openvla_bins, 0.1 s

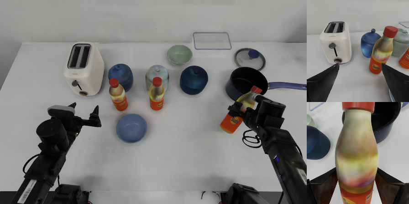R 362 35 712, 3 -29 96, 90 43 10, 64. L -255 18 637, 13 -65 74, 99 12 -7, 87. Camera 758, -1 -44 -90

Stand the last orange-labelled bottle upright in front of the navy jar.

118 124 127 139 129 120 139 128 128 128 128 128 128 255
